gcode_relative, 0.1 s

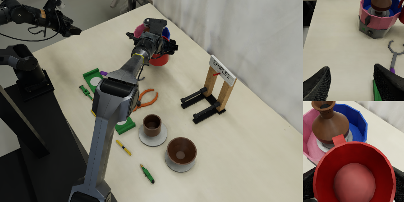R 473 118 153, 48 51 -71, 74 -68 2, 88. L 212 323 214, 74 9 -67, 11 -99 -1, 60. Camera 48 -518 870, 30 48 -82, 85 -52 1

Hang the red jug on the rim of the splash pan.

T1 G91 G1 X1.0 Y0.2 Z-4.1 A0.0 B0.0 C0.0 S47.4
T2 G91 G1 X0.0 Y0.0 Z0.0 A0.0 B0.0 C0.0 S59.7
